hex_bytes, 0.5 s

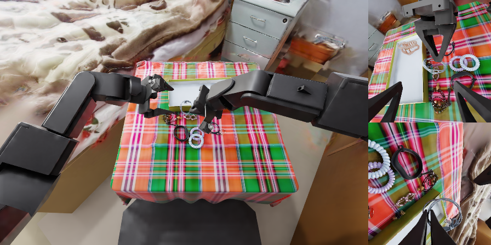R 30 463 319, -62 76 19, -73 -65 20, 4. L -45 419 326, 80 56 21, 0 35 -94, 74. Base. Camera 568, 0 86 50, 100 0 0

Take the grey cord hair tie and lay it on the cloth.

7FB83D83678B81B6B4FFE8128288B871B84C906430800800800
